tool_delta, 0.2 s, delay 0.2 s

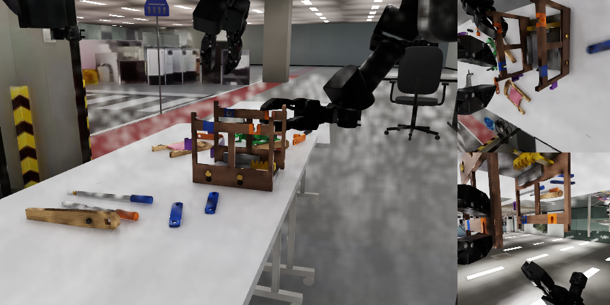R 98 168 972, -89 -6 -45, 4 -100 7, 24. L -20 36 865, -11 79 60, -95 -27 18, 29. Camera 318, 0 27 96, 100 0 0

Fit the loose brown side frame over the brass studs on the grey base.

R499495500500500500476 L500500500500500500501
